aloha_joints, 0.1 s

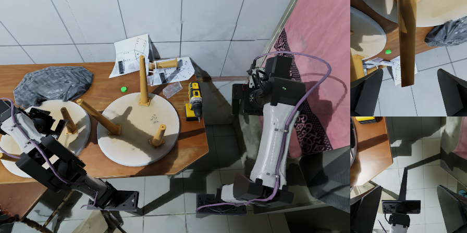R joints -12 85 111 -86 -6 -10, 276 -276 322, 50 1 -86, 0 -100 -1, 87. L joints 55 95 82 -57 21 -107, 293 486 186, 46 5 -88, 31 93 21, 86. Camera -96 -26 891, 51 1 -86, 4 -100 1
[0.957, 1.656, 1.423, -1.001, 0.359, -1.876, 0.99, -0.203, 1.478, 1.933, -1.509, -0.109, -0.177, 1.00]

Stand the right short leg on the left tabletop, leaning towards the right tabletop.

[0.966, 1.660, 1.419, -1.027, 0.361, -1.848, 1.00, -0.203, 1.478, 1.933, -1.509, -0.109, -0.177, 1.00]
